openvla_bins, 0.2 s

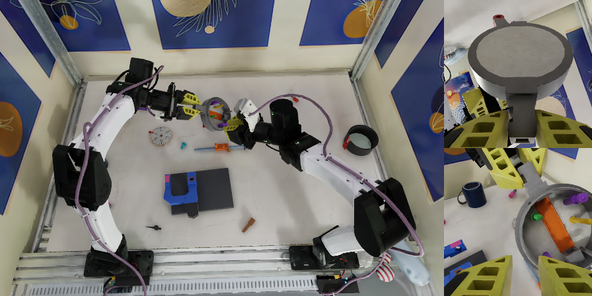R 18 -62 890, -85 -18 49, 44 -76 48, 19. L -71 -117 896, 93 13 35, 7 -98 18, 18. Camera 977, -1 -51 -86

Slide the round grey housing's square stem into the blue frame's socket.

119 125 132 130 124 130 50 128 128 128 128 128 128 1
